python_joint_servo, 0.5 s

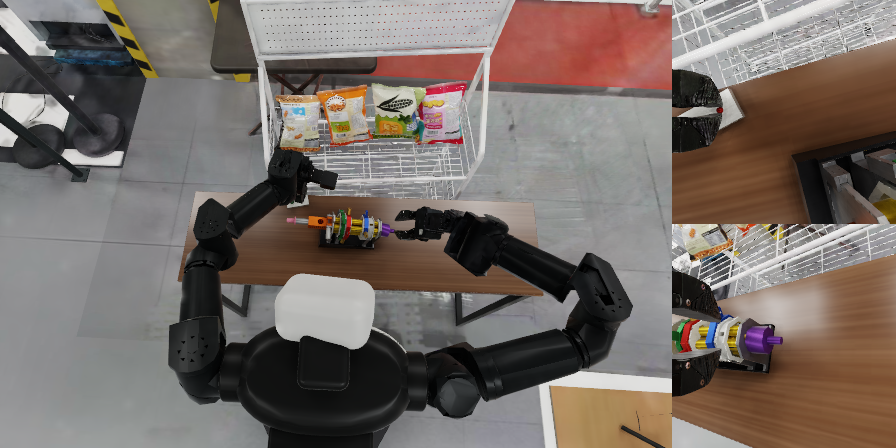R joints 66 -108 -54 -126 137 -27 -28, 428 -179 189, 25 48 -84, -96 4 -26, 28. L joints -70 16 -83 -54 -13 27 -74, 566 128 44, 0 1 -100, -96 27 0, 6. Camera 4 -26 1327, 35 2 -94, 5 -100 -1
right.servo_j([1.158, -1.891, -0.950, -2.195, 2.389, -0.468, -0.488])
right.gripper.move(0.028)
left.servo_j([-1.219, 0.274, -1.449, -0.948, -0.234, 0.469, -1.295])
left.gripper.move(0.006)

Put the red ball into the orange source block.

right.gripper.move(0.029)
left.servo_j([-1.277, 0.334, -1.458, -1.093, -0.247, 0.501, -1.393])
left.gripper.move(0.000)
